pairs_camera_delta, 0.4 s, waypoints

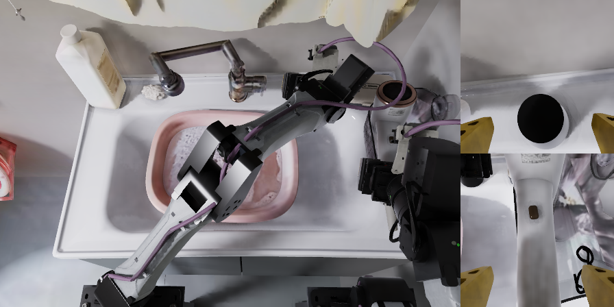R 292 26 607, 24 -33 91, 97 10 -22, 71. L 188 -172 826, -4 -46 89, 100 5 7, 78. Camera 760, -4 -41 -91

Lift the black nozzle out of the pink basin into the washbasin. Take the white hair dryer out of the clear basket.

R: position x=+0 y=+0 z=+0 rotation rx=-0.3 ry=-0.2 rz=-0.2 grip=-1 | L: position x=-4 y=+0 z=+7 rotation rx=+0.1 ry=-1.2 rz=-0.6 grip=-1
